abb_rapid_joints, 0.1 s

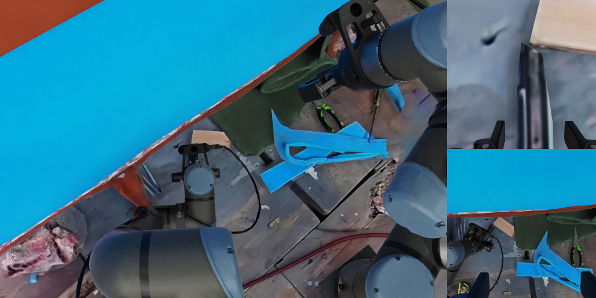R joints -74 -55 -112 -78 83 15, 374 -368 626, 46 -1 -89, -1 -100 0, 87. L joints -122 -149 -98 -2 95 -3, 543 -162 26, 36 -13 -92, -47 -88 -5, 62. Camera 153 0 1268, 30 -21 -93, -57 -82 0
T_ROB_R: MoveAbsJ [-73.7,-54.7,-111.8,-78.1,83.3,15.2], vmax, fine, tool0;
T_ROB_R: g_MoveTo 87.2;
T_ROB_L: MoveAbsJ [-121.7,-149.3,-97.9,-2.2,95.0,-2.7], vmax, fine, tool0;
T_ROB_L: g_MoveTo 61.8;

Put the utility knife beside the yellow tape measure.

T_ROB_L: MoveAbsJ [-121.7,-149.3,-97.8,-2.2,95.0,-2.7], vmax, fine, tool0;
T_ROB_L: g_MoveTo 58.2;
